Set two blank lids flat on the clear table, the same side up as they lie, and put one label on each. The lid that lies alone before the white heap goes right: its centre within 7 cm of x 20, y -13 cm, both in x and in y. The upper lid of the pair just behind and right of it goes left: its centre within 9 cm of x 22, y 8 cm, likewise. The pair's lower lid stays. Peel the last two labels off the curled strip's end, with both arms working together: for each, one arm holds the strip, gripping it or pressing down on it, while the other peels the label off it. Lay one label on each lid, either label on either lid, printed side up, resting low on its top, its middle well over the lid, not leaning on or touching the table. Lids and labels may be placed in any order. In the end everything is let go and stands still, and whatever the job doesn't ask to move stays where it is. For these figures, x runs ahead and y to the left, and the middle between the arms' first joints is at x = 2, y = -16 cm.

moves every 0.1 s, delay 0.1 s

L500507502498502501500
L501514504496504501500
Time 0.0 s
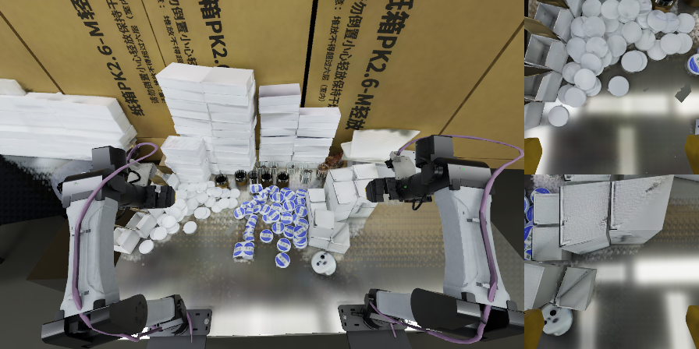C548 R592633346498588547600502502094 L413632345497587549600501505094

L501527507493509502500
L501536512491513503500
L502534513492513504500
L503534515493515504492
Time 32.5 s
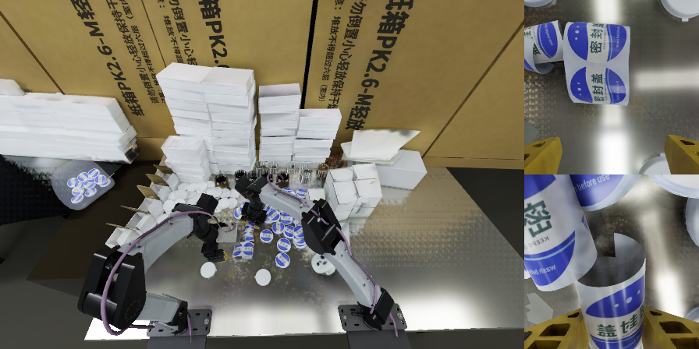C548 R482702359477597492593519467032 L462690329539592496500496400068

L511500511502506493500
L510501510501505493500
L508499509501503494500
L506497508501502496500
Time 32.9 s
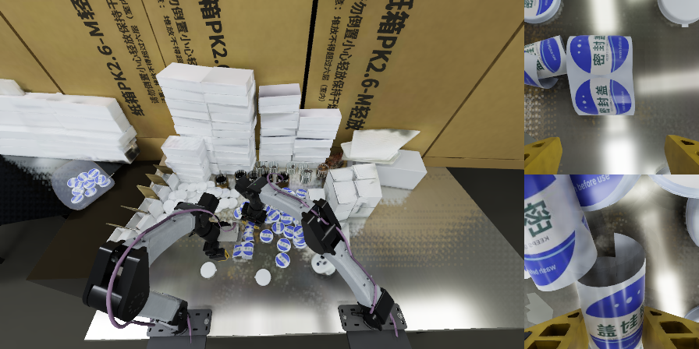C548 R482702359477597492593519467032 L464691331543590495494497400068

L505496507501501496500
L505496506501500497500
L505496506
L504497505
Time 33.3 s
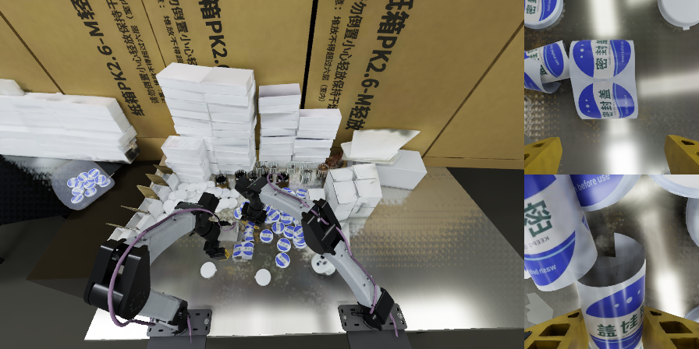C548 R482702359477597492593519467032 L465691331545589495493498400068

L502498503
hold
hold
R501501499
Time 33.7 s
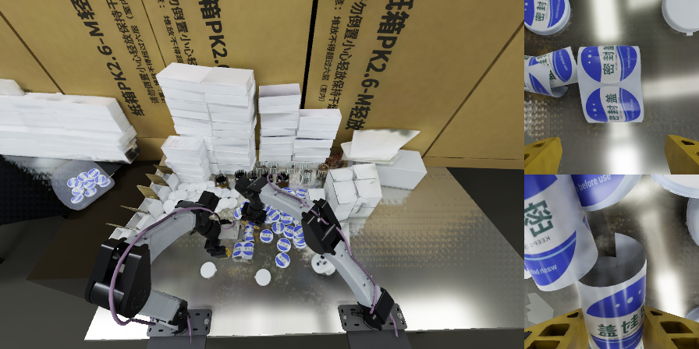C548 R482702359477597492593519467032 L466690332546589495493499400068

R502501499
R501501499
R502501499
R502500499
R501500499
R502501499 L502505500
R501501499 L504510500
R502501499 L507518498
R502500499 L510525496
R502501499 L511527494
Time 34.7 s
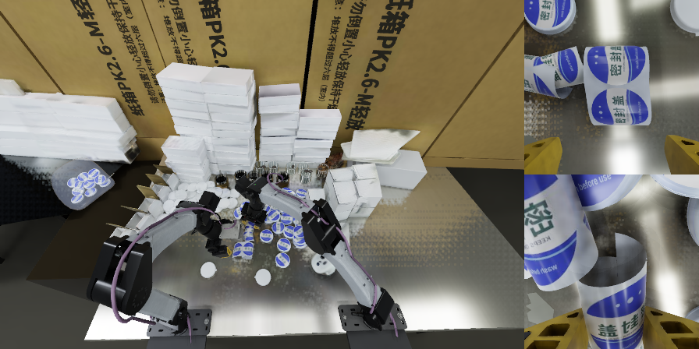C548 R482702359477597492592520467032 L467692334547588496494499400068

R502501499 L511524496
R502501499 L509519498
R502501499 L508516498
R502501499 L505512497
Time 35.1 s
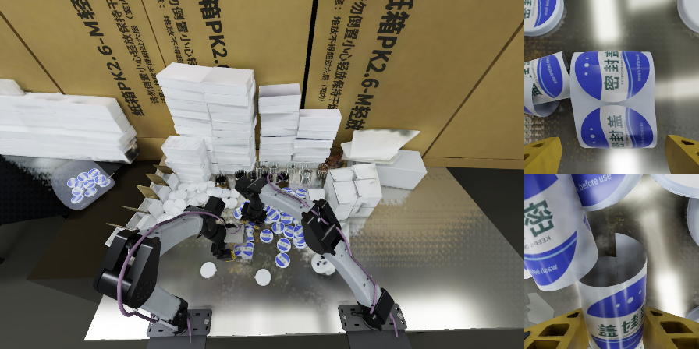C548 R482702359477597492592520467032 L470699333547588495493498400068

R502501499 L502509496
R502501499 L500507496499499501495
R502500499 L499507494499500502495
R502501499 L499507494499500502490
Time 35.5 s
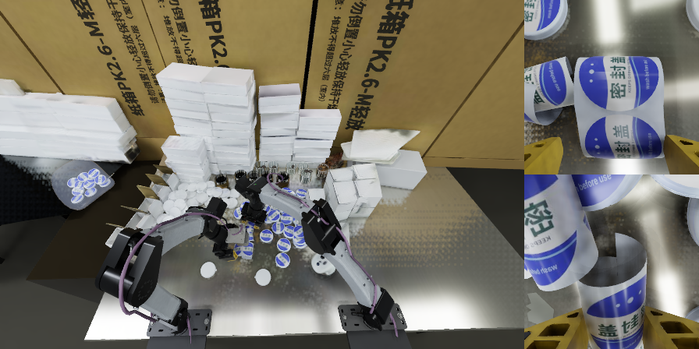C548 R482702359477597492592520467032 L471700334547588497494500400065

R501500499 L499507493499500502490
R502501499 L499505495499500502490
R502501499 L499503499500500501490
R502500499 L499501500501500501490
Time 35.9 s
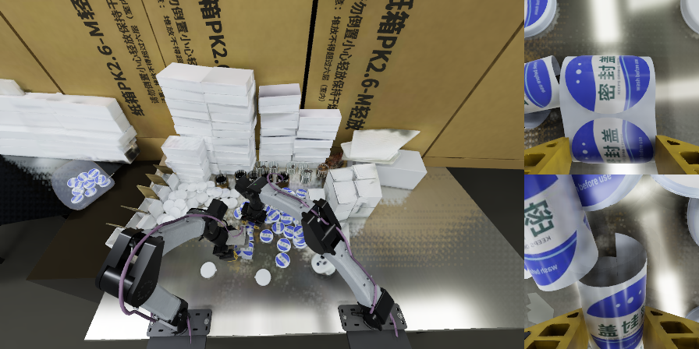C548 R482702359477597492592520467032 L471701332547588495494498400051

R502501499 L499501500500500501490
R502501499 L499501501501500501490
R502501499 L499501500500500501495
R502500499 L499501500500500501495
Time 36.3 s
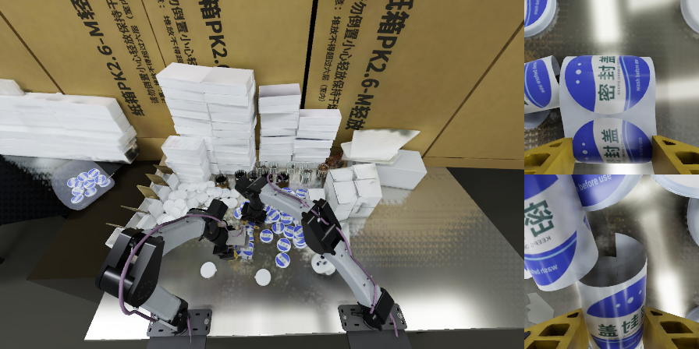C548 R482702359477597492592520467032 L471701332547588495494498400048

R501500499 L496497501501500502495
R502500499 L494493501501500504505
R502500499 L491485501501500507500
R502501499 L489476502501500509500
R502501498 L482471498501496512500
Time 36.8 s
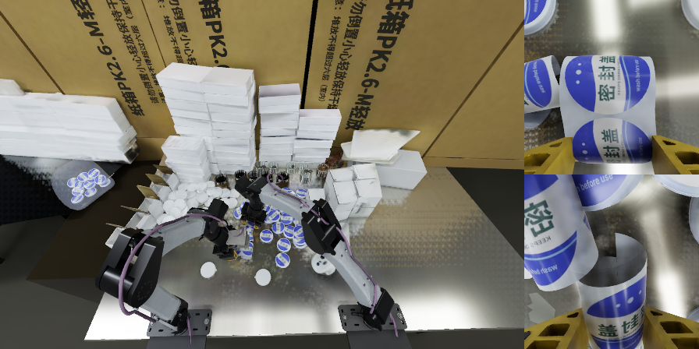C548 R482702359476597493592520467032 L470700332544590495494498400048

R504501498 L476468492500492514500
R504501498 L470476483498486515500
R504501498 L468485477496482515500
R504501498 L467491474495480516500
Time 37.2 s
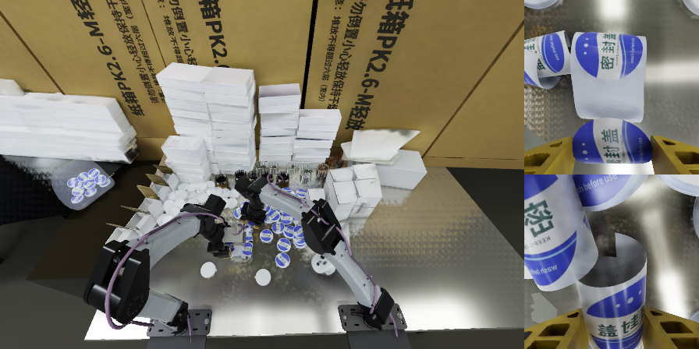C548 R482702359476597493592521467032 L464693331532595501502500400048

R504501498 L466496471494479516500
R504501498 L466497472494479516500
R504501498 L468496474495480514500
R504501498 L474496479495484512500
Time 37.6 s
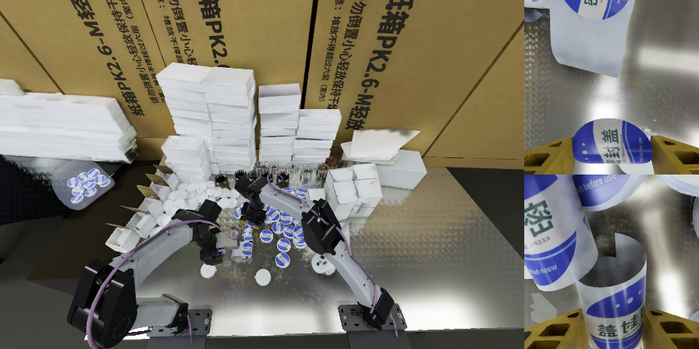C548 R482702359476597493592521467032 L455692324517598503521499402048

R504501498 L478496481496486510500
R504501498 L482497484496488509500
R504500498 L484497484497490507500
R504501498 L486496486497491506500
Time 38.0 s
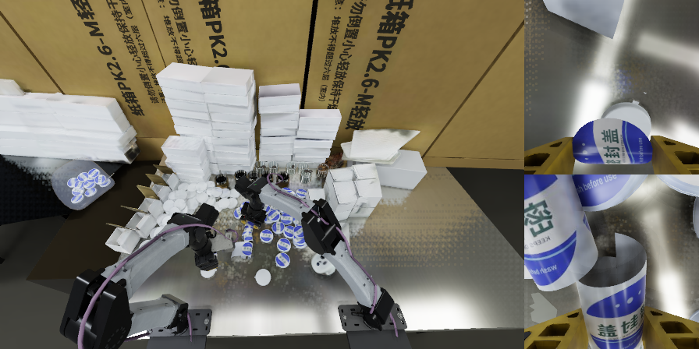C548 R482702359476597493592521467032 L449691320507600502534499406048

R504501498 L488497487498492505500
R504501498 L490497489498494504500
R504501498 L490497489498495504500
R504501498 L490496489498495504500
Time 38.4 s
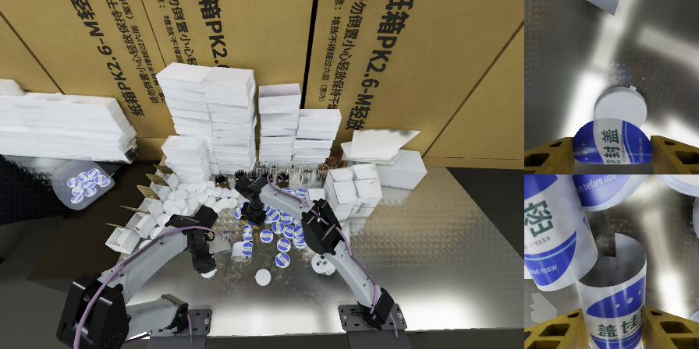C548 R482702359476597493592521467032 L446691318502600501540500409048

R504501498 L491496490498495504500
R504501498 L493497491498496503500
R504501498 L495497492498497502500
R504501498 L497497493
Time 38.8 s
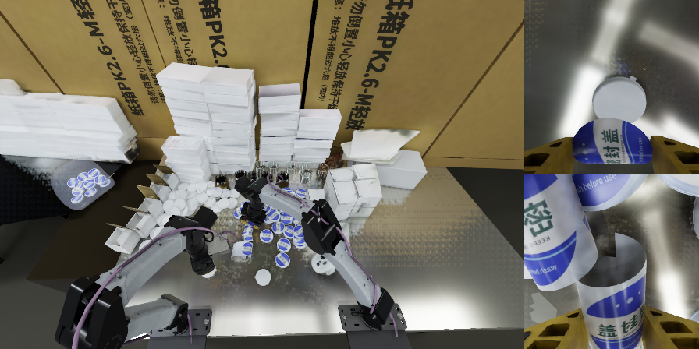C548 R482702359476597493592521467032 L444691317499600501544501410048

R504501498 L497497493
R504501498 L498497494
R504501498 L498497494
R504501498 L498498495
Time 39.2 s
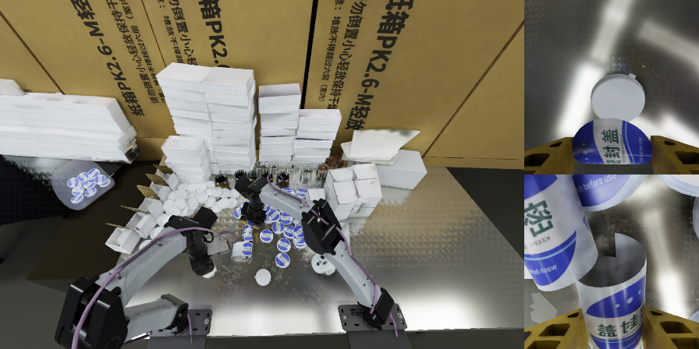C548 R482702359476597493592521467032 L444690316498600500545501411048

R504501498 L499499497
R504501498
R504501498
R504501498
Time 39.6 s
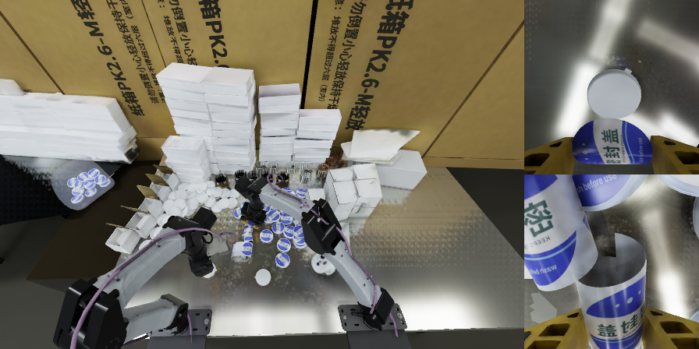C548 R482702359476597493592521467032 L443690315498600499545500411048

R504501498
R504500498
R504501498
R504500498 L500506500500500499500
R504501498 L501512500
R504501498 L501523500501501498500
R504500498 L503531503502501497500
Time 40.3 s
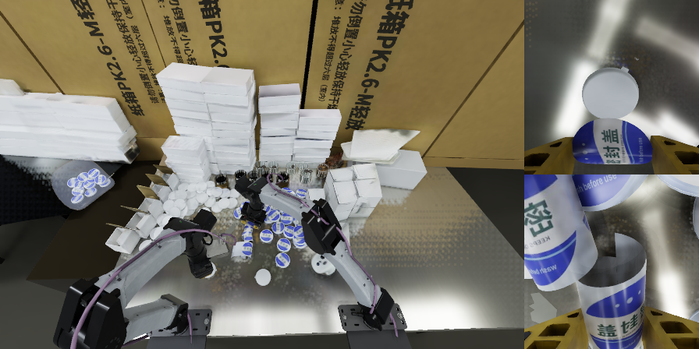C548 R482702359476597493592521467032 L443692314497600498545499411048

R504500498 L504530505503501496500
R504501498 L505524508503501496500
R504502498 L506516511504501496500
R504503498 L506513511504501496500
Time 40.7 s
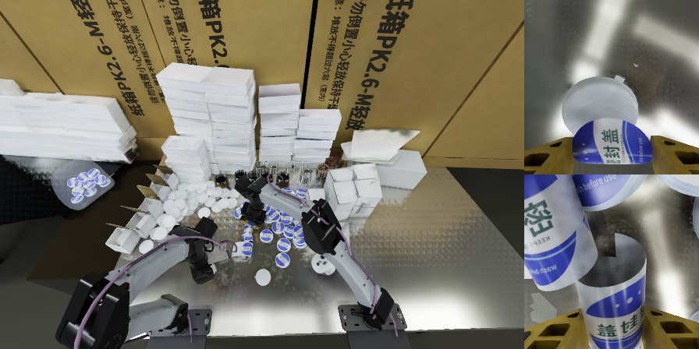C548 R482702359476597493592521467032 L442701312498600497545499411048

R504503498 L505509508503501497500
R504503498 L504505507502501497500
R504503498499499498524 L504502506501501498517
R504503498499499498524 L503502504501501498517
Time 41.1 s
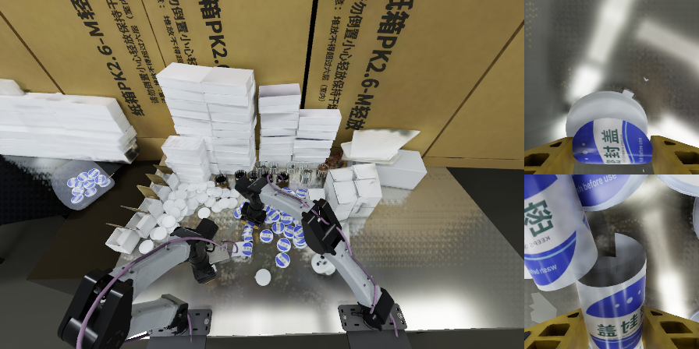C548 R481702359475597493592521467036 L443703314499600500545500411051

R505503498499499497515 L503501503500501498511
R505500499 L503501504
R502495501 L502501503
R502494501 L502500502
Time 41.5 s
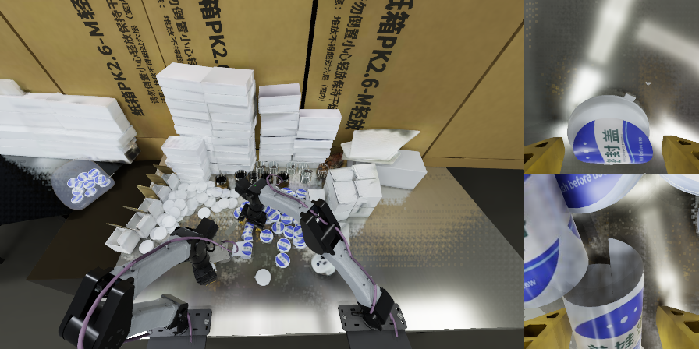C548 R482705358477597491592519467055 L443704314499600500545500411064

R502485503 L502490502
R502477504502499502500 L501481501
R504461506503497502500 L502464507500497499500
R509450505503495502500 L504451513499494499500
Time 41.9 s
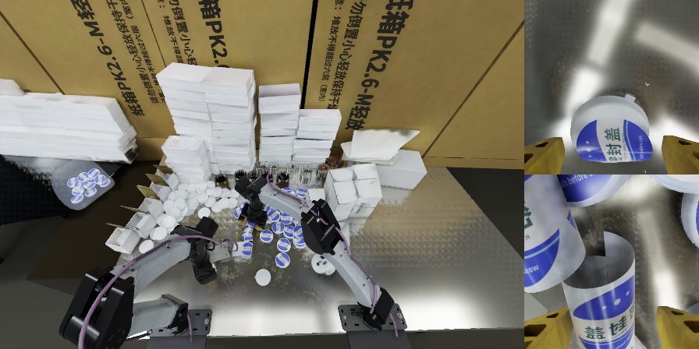C548 R483702358479597491593517468055 L444702315501600500544500410064

R512447501506489503500 L506458521496488500500
R517455495508483503500 L506472524492483500500
R522468488509478503500 L506489523488480500495
R519470488511475505500 L506494524489478500495
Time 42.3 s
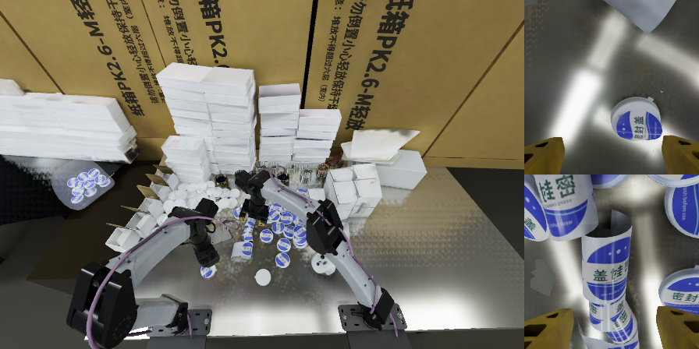C548 R486693356480598491596518481055 L447690325503600500553498415063

R513472492513474508505 L509492528491478499495
R508474496515473510505 L510491530492478499500
R506477496516473510500 L510491531492478499500
R506478495516472510500 L510492530492478499500
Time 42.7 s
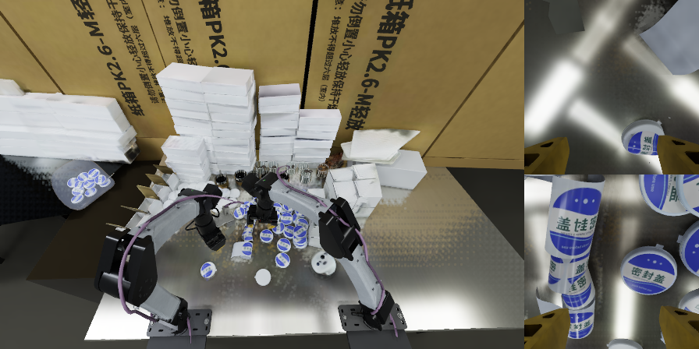C548 R494690350482598491598518506059 L450688337505600492568491427058

R504477496516472510500 L511493528491478499500
R503478497516472511500 L512493527491477499500
R500479496516472511500 L517495524491478500495
R498481494515472510500 L520496522491479500495
